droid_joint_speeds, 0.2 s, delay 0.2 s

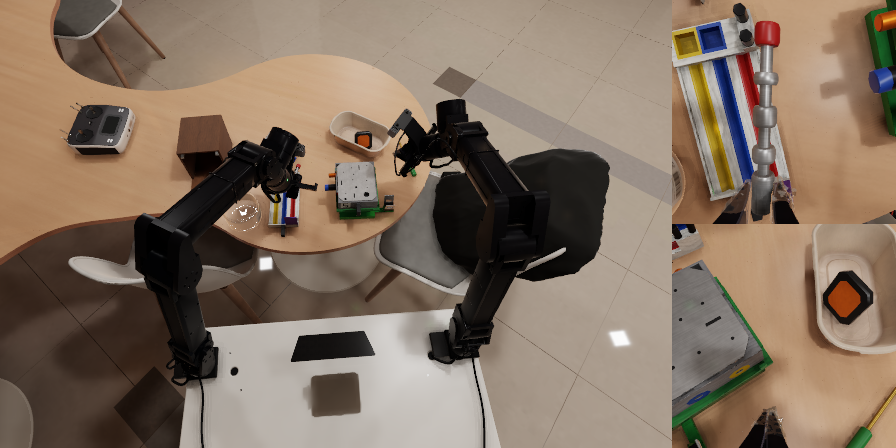R joints 1 104 86 -37 -33 -40, 458 -202 157, 44 55 -71, 78 -62 0, 0. L joints -32 108 93 -53 -4 -11, 390 84 130, 34 -13 -93, -32 -95 2, 11. Camera -139 -7 927, 47 -2 -88, -7 -100 -1

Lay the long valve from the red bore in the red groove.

[0.00, 0.00, 0.00, 0.00, 0.00, 0.00, 1.00, -0.01, 0.09, -0.18, 0.24, -0.08, -0.22, 1.00]
